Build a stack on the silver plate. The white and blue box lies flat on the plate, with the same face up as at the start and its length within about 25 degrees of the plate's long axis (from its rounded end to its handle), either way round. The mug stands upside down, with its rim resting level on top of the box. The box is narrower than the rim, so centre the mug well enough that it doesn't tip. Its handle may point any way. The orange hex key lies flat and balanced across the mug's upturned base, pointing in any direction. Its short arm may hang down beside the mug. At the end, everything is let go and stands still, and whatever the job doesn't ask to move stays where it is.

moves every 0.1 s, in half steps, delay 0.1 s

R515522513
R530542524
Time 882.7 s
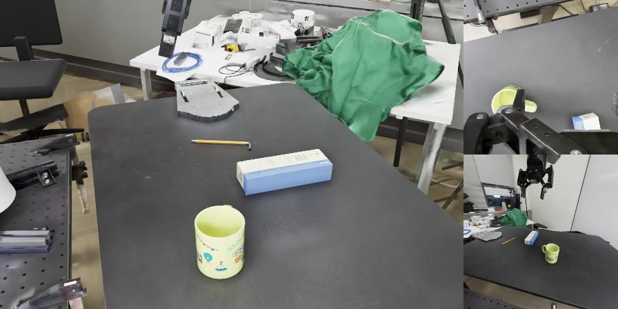C532 R474558418472596502492496600088e376468417

R559580550500498496500
R581610572501496494500
R597630588502494489500
R604640596502492488500
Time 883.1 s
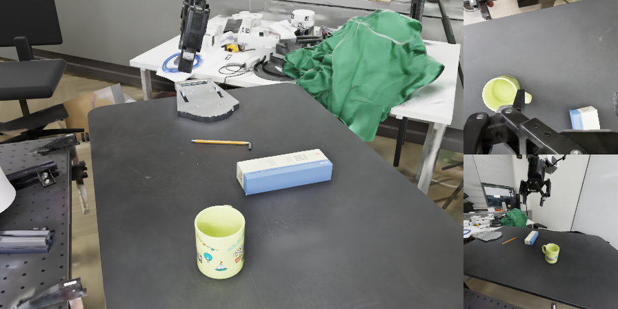C532 R481568424475597502490496599088e383469419

R607642596502490485500
R608638594503490483500
R610634593502488480500
R615632593503488479500
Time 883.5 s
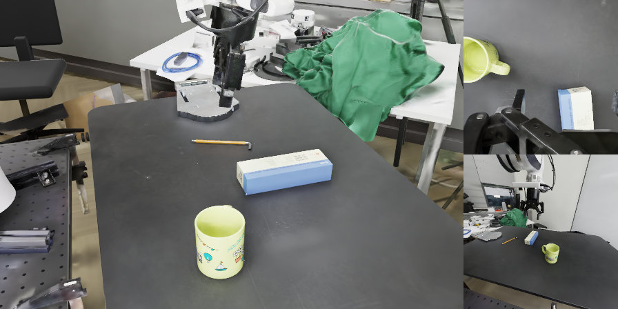C532 R496589437482598500483497598088e399472425

R616632592503488479500
R616636592502486480500
R610640586501488482500
R606642581502488485500
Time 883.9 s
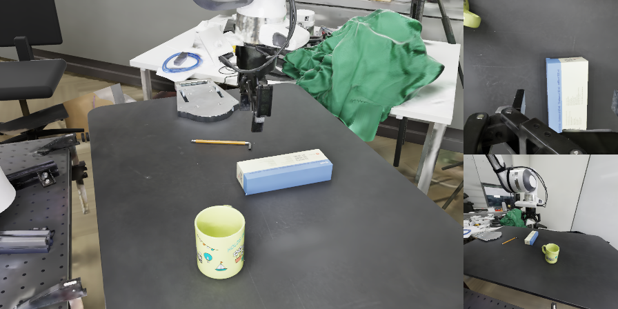C532 R511609450493600500476499597088e415479431

R584626562502492489500
R566610545502496492500
R547568527
R532534516
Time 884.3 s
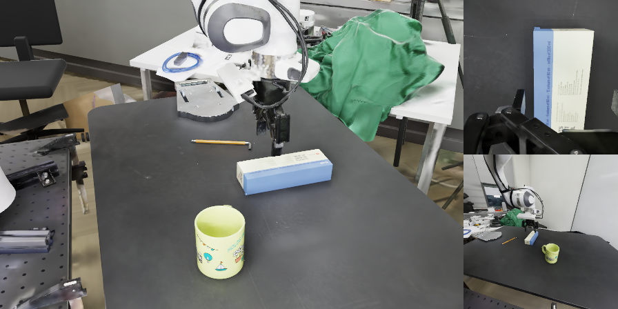C532 R520628458498600499471500596088e428490437

R523508513
R516494512
R512492511
R508496509
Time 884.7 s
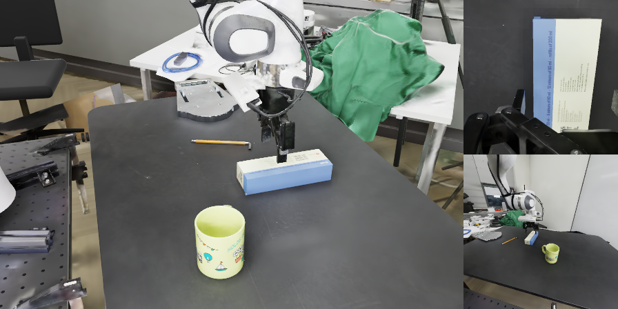C532 R523631458500600499471501596088e432493438

R504498509
R501500505
R500502504
hold
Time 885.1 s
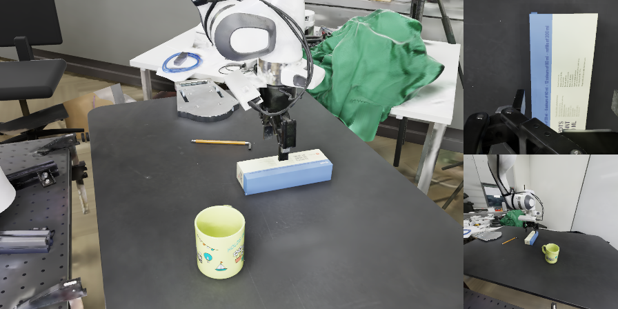C532 R524630459500600500472500596088e432493438

hold
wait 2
R520516502
R540528502
R542548503
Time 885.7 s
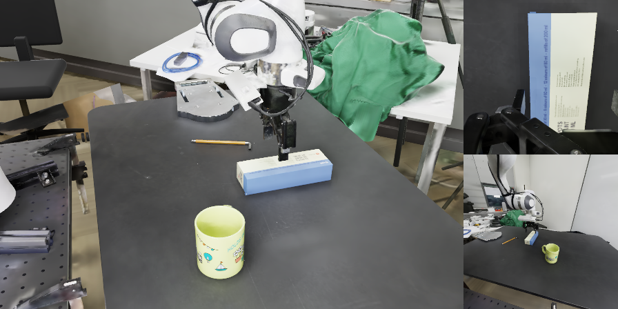C532 R524631460500600500472500596088e432494438

R537564500
R524570498
R518568497
R515546495
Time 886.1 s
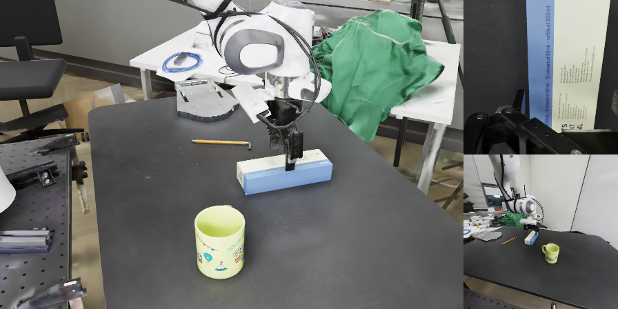C532 R528639461500600500472500596088e437500440

R512524495
R509506496
R507496495
R506494494
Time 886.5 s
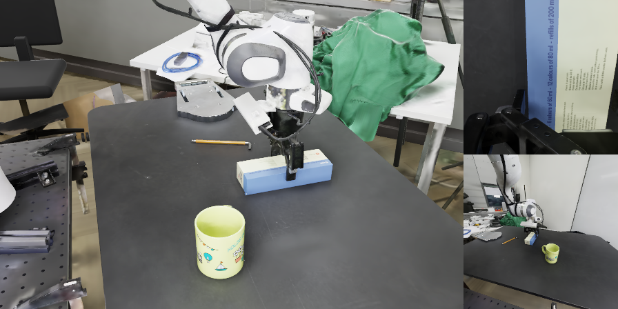C532 R529644461500600500472500596088e440504441

R503496495
R500498496
hold
R497498501
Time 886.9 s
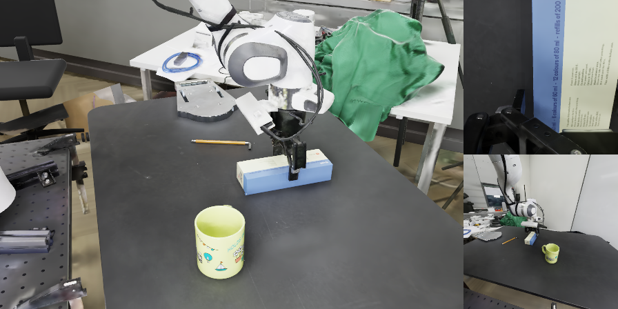C532 R530643460500600500471500596088e440504440

R496498502
R496498502
hold
hold
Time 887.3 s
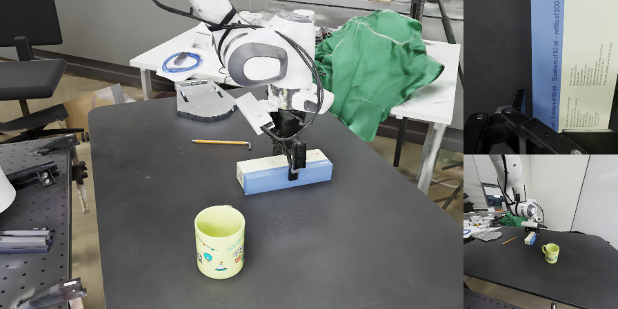C532 R530643460500600501471500596088e440504440

hold
R497498498
R497498498
R497498498499500502460
R497498498499500502460
R497496498499500502460
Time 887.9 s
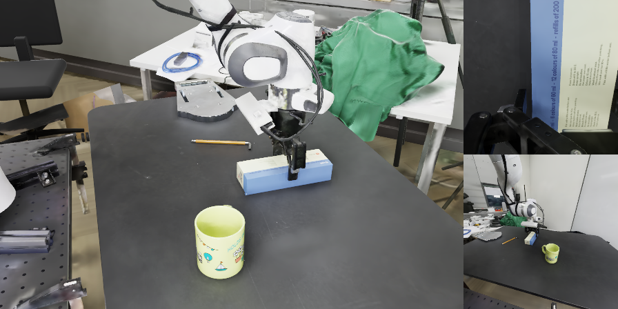C532 R530643460500600501471499596081e440504440

R497496498499500502460
R496472500499498502460
R496446500499498502460
R473428542499486502460
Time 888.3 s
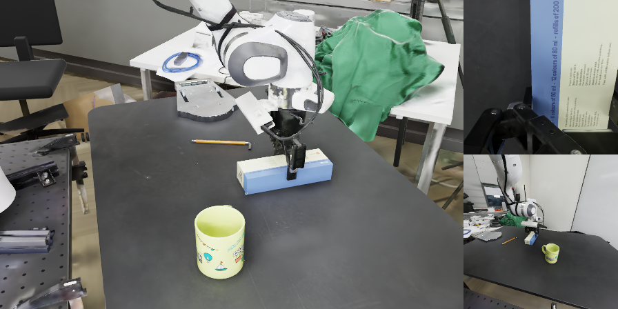C532 R530642460500600501471499596072e439503440

R452420583497474501490
R425434627497456501490
R406450651496442500490
R398470658496430500490
